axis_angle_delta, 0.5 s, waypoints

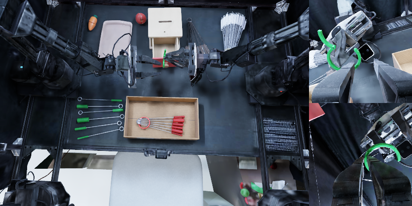R 34 -8 181, 2 100 -7, -90 5 42, 3. L -16 24 185, 2 -100 -5, -96 -1 -27, 28. Camera -312 20 831, 25 2 -97, 4 -100 -1

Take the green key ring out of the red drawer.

right position: 0.0 0.0 0.0; rotation: 0.88 0.47 -0.05 0.1; gripper: 0.0
left position: 0.3 -2.9 0.2; rotation: -0.05 -0.05 1.00 0.7; gripper: 2.9
